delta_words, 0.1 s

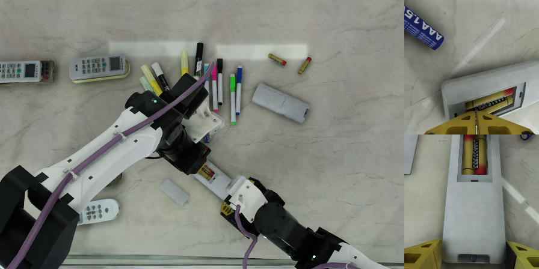R 57 833 35, -57 67 48, 64 -1 77, 44. L -25 815 101, 32 91 -25, 70 -41 -59, 0. Camera 847, -1 98 20, 100 1 0

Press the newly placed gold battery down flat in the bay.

R right 0 tipaway 0 close 10 L left 3 down 20 near 3 tipnear 1 tipleft 1
